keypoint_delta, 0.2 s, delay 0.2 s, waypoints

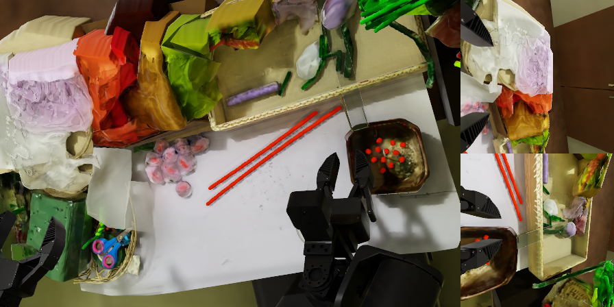R -92 773 -91, -1 73 68, 97 -15 17, 33. L -589 603 -177, 1 58 82, 100 1 -2, 94. Camera 855, -36 93 -10, 93 36 0

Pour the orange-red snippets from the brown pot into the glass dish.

R503520505499501498498501500
